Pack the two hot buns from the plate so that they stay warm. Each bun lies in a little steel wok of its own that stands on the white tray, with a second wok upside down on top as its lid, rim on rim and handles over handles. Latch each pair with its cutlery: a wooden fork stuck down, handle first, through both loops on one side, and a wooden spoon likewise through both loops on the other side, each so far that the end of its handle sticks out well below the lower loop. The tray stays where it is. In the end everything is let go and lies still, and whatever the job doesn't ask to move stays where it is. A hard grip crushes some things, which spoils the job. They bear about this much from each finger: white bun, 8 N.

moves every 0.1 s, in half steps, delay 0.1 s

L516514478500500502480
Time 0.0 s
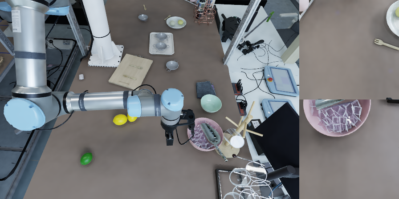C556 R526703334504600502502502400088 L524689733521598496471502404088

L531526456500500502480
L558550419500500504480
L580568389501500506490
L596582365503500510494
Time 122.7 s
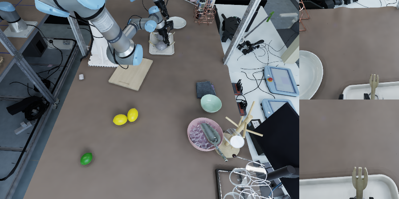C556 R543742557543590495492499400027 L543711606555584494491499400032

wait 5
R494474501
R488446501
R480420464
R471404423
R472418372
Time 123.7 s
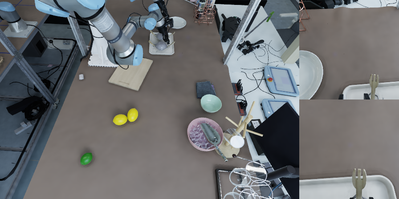C556 R542736556543590495492499400026 L543711606555584494491499400032

R472432334
R475454310500500500534
R477470295500500500534
R479480289500500500534
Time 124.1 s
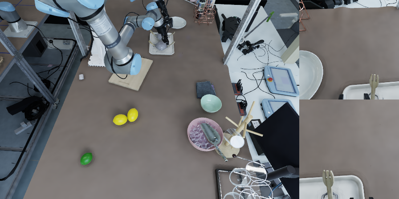C556 R539728542543590495492499400026 L543711606555584494491499400032

R480486285500502500534
R480488285500502500524
R480490285500500500509
R482490301
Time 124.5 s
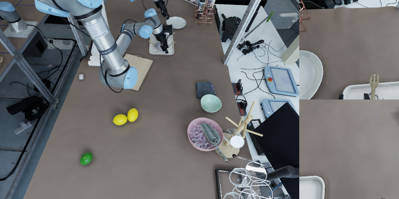C556 R537725513543590495491499400060 L543711606555584494491499400032

R484490317
R485492349
R488494377
R491496417
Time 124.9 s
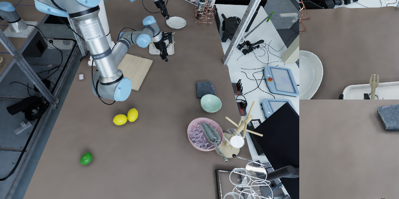C556 R535724493543590495492499400060 L543711606555584494491499400032

R494498448
R497498472
R498500486
R499500492
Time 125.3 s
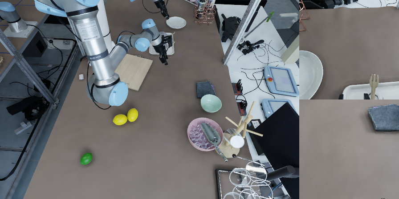C556 R534723483543590495492499400060 L543711606555584494491499400032

hold
hold
hold
hold
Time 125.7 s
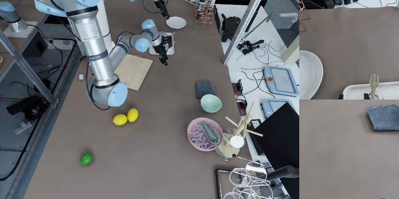C556 R534723482543590495492499400060 L543711606555584494491499400032

hold
hold
hold
hold
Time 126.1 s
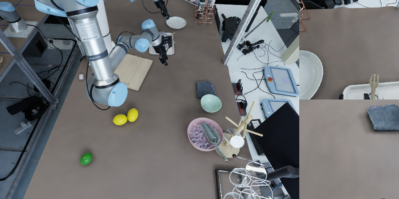C556 R534723482543590495492499400060 L543711606555584494491499400032

hold
hold
hold
hold
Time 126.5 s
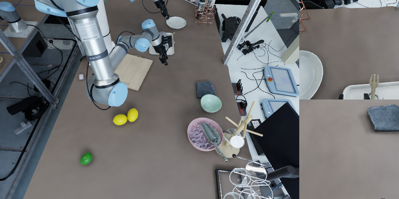C556 R534723482544590496492499400060 L543711606555584494491499400032

hold
hold
hold
hold
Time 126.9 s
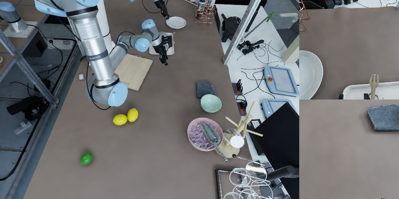C556 R534723482543590495492499400060 L543711606555584494491499400032

done
